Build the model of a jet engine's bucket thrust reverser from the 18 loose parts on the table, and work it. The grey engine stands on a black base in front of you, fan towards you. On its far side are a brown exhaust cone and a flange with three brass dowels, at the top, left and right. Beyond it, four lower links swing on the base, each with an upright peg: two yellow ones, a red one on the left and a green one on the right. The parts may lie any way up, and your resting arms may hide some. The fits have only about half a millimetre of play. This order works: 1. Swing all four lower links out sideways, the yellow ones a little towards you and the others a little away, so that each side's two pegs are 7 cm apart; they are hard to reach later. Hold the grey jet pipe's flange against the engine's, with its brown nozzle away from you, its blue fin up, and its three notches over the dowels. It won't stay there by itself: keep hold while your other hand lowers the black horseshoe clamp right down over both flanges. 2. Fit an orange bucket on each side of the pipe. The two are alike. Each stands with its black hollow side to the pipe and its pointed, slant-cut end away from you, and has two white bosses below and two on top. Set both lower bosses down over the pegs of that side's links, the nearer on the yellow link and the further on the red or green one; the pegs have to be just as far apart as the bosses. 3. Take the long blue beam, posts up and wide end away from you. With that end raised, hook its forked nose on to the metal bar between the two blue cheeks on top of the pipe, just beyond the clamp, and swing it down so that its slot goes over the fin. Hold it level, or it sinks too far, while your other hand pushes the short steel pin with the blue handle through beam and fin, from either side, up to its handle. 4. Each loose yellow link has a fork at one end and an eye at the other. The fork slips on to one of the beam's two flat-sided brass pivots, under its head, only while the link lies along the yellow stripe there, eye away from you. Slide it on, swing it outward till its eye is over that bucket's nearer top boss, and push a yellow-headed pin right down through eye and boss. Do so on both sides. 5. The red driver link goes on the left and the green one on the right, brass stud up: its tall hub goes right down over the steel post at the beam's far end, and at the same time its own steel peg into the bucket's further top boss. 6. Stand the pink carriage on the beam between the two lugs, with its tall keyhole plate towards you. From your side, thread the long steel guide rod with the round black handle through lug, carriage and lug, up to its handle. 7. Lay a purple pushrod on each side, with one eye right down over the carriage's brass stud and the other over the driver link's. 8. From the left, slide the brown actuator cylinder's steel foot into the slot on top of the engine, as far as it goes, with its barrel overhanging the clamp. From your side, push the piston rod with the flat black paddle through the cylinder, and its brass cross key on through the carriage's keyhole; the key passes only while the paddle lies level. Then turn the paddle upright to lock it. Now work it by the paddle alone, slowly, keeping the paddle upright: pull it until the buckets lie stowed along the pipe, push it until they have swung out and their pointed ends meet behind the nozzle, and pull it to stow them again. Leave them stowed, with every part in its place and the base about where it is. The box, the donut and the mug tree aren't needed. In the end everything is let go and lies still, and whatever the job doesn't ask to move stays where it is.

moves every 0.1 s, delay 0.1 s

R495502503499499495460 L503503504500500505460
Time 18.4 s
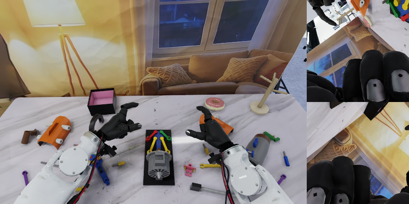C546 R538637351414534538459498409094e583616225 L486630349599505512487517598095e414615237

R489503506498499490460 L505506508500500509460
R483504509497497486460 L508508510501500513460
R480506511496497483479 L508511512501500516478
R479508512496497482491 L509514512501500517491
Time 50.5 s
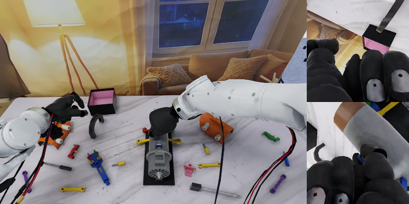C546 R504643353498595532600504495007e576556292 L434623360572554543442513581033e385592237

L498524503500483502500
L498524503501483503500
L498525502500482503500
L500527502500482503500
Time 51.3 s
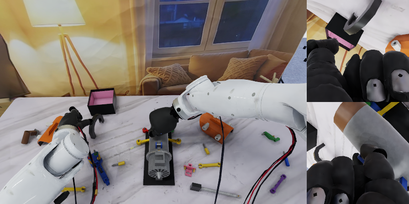C546 R504643353498595532600504495007e576556292 L429642363534558574408503540033e407611239

L500525503500486502500
L501522502500491500500
L499517502500493501500
L499514502500495501500
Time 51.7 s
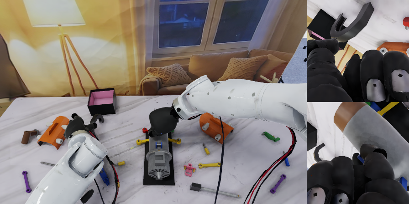C546 R504643353498595532600504495007e576556292 L429652364518559579402500522033e421617241

L500511502e517505499
L500509501e513504498
L500510499
L500509499
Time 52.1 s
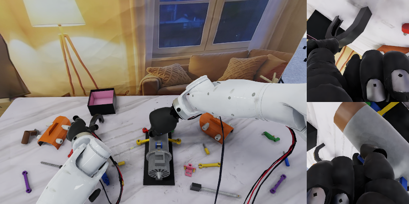C546 R504643353498595532600504495007e576556292 L429655364516558580402499520033e426618241

L500508500
L501508500
L500505500
hold
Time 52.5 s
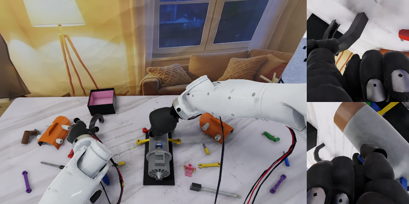C546 R504643353498595532600504495007e576556292 L428658364516559579402500520033e427618242

hold
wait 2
L501506501
L501513502
L500518502
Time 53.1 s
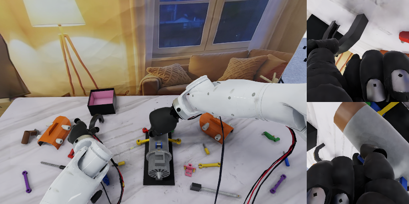C546 R504643353498595532600504495007e576556292 L429660365516558580402500520033e428618242

L500517502501500500500
L500514501
L500509500
L500506500
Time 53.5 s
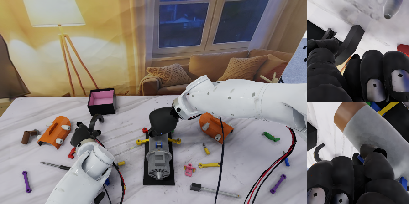C546 R504643353498595532600504495007e576556292 L429665365516557580402499520033e430618243

L500506501
L500508500
L500506500e508501500
L500501502500500500490e507501501
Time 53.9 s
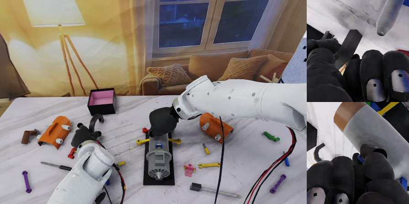C546 R504643353498595532600504495007e576556292 L428667366516557580402499520033e431618244

L501499503499499499490
L500498502499500500475
L501498502500500500479
L500499501500500500487
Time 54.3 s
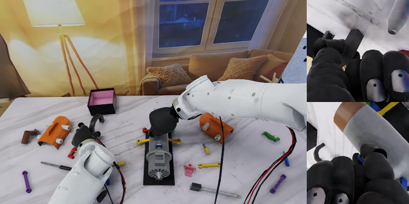C546 R504643353498595532600504495007e576556292 L429667367516558580402500520017e433619244

L500499501500500500487
L500499500500500500487
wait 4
L500496500
L500491500
L499484500
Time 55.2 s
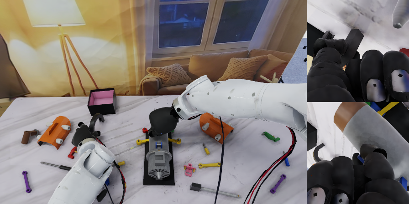C546 R504643353498595532600504495007e576556292 L429665367516558580402500519017e432619244

L500481500
L499480497501503501490
L499481494501506500490
L498483491500507500490
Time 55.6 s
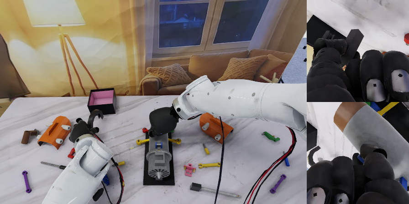C546 R504643353498595532600504495007e576556292 L429659366518558580402500522017e429618242

L499482491500508501490
L500478488500510501490e477497481
L500475485500511500490e474494478
L501468479500514500490
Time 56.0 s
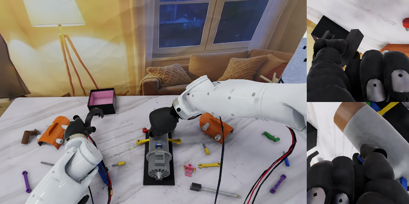C546 R504643353498595532600504495007e576556292 L429651362528558576406500535017e418616235

L504462475500518501490
L509460472501519501490
L513462471501519501490
L519466470500520501490
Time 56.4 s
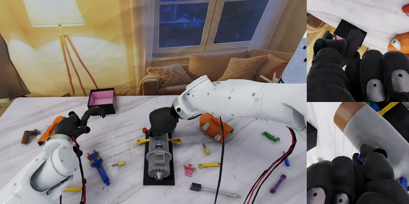C546 R504643353498595532600504495007e576556292 L432636352546558567418500557017e402609226

L521468470500519501490
L524476473500517501490e480480484
L524482477500515501490e487485488
L521487482500513500490
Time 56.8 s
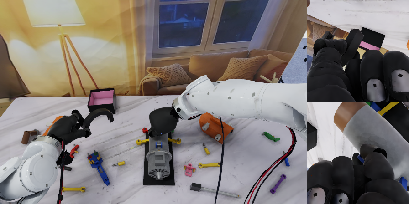C546 R504643353498595532600504495007e576556292 L442625341561558553435499576017e391600219

L523489484500513500490
L527492483499513500490
L526493484499512500490
L528496486500513500490
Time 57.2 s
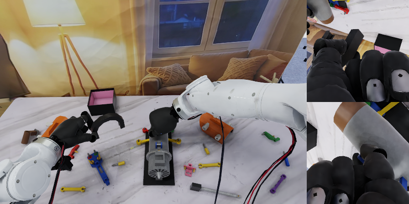C546 R504643353498595532600504495007e576556292 L452621334570559541450500587017e387595218

L532498487500514500490
L529499489500512500490
L530500492500512500490
L533503493500514500490
